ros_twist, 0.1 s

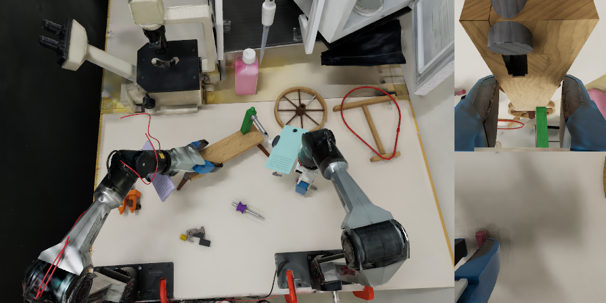R 253 -261 22, -4 0 -100, 86 -51 -3, 29. L 335 17 105, 26 -47 -84, 88 47 1, 68. Camera 46 -24 984, 32 -1 -95, -7 -100 -1

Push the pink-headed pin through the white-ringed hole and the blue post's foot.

right_twist: {linear: {x: 0.006, y: 0.002, z: -0.023}, angular: {x: 0.00, y: 0.00, z: 0.00}}
right_gripper: {position: 0.030}
left_twist: {linear: {x: 0.000, y: 0.000, z: 0.000}, angular: {x: 0.00, y: 0.00, z: 0.00}}
left_gripper: {position: 0.030}
